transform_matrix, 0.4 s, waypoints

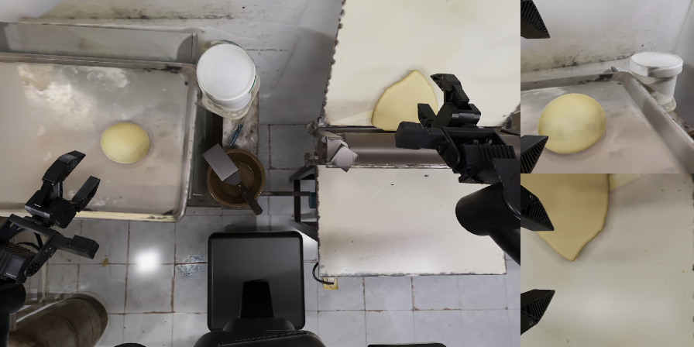R 570 -415 289, 78 -9 -62, 62 0 78, 69. L 404 397 261, 84 -31 -46, -43 16 -89, 103. Camera 302 7 931, 11 -2 -99, 0 -100 2
right matrix: 0.072 0.622 0.780 0.570 0.996 -0.003 -0.089 -0.415 -0.053 0.783 -0.620 0.289; gripper: 0.069
left matrix: -0.347 -0.425 0.836 0.404 -0.938 0.164 -0.306 0.397 -0.007 -0.890 -0.456 0.261; gripper: 0.103

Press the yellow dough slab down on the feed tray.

done
